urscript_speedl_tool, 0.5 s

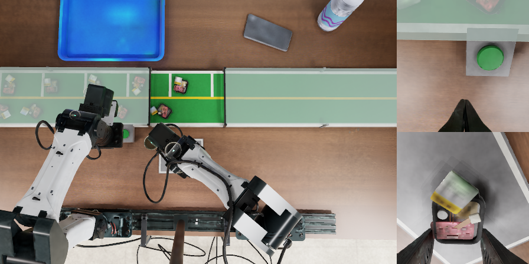R -14 973 37, 2 100 -2, 59 0 81, 37. L -229 907 92, 0 100 -3, 100 0 0, 0. Camera 998, 2 99 12, 100 -2 0

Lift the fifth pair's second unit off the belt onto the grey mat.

speedl(in_tool([0.026, 0.002, -0.044, -0.02, 0.12, 0.00]), a=5) # right
rq_move(103) # right
speedl(in_tool([0.000, 0.000, 0.000, 0.00, 0.00, 0.00]), a=5) # left
rq_move(255) # left
